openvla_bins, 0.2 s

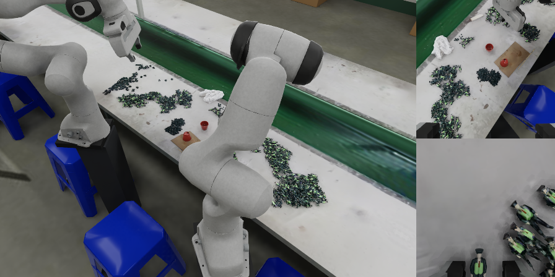R 133 19 1262, -1 70 72, 87 -34 34, 30. L -274 -327 1091, 27 67 69, -9 73 -68, 78. Camera 941, -1 -69 -73

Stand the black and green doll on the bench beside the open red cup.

129 127 126 127 128 128 98 128 128 128 128 128 128 254
